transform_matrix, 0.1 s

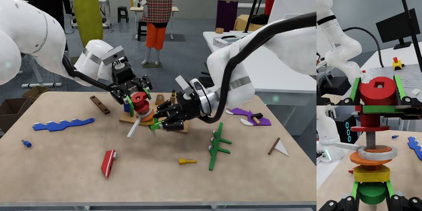R 368 8 146, -25 94 -24, 96 26 2, 40. L 355 45 250, -91 -41 5, -41 87 -28, 52. Camera -75 5 557, 79 -3 -61, -2 -100 2
right matrix: -0.080 0.965 -0.251 0.368 0.227 0.263 0.938 0.008 0.970 0.018 -0.240 0.146; gripper: 0.040
left matrix: -0.073 -0.407 -0.910 0.355 0.276 0.869 -0.411 0.045 0.958 -0.281 0.049 0.250; gripper: 0.052

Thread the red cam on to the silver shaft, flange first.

right matrix: -0.080 0.964 -0.252 0.368 0.225 0.264 0.938 0.009 0.971 0.018 -0.238 0.147; gripper: 0.000
left matrix: -0.079 -0.405 -0.911 0.357 0.274 0.870 -0.410 0.042 0.959 -0.281 0.042 0.241; gripper: 0.012
